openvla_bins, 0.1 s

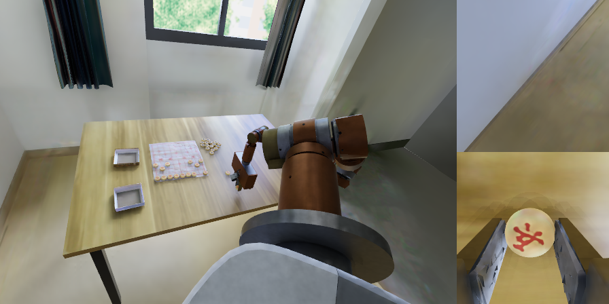R 48 162 1025, -17 77 61, -33 -63 70, 23. L -797 712 266, -70 33 63, 45 -48 75, 84. Base. Head -62 45. Camera 778, 17 -77 -61

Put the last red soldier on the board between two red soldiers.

115 123 130 126 129 127 36 128 128 128 128 128 128 252 128 128 128 128 128
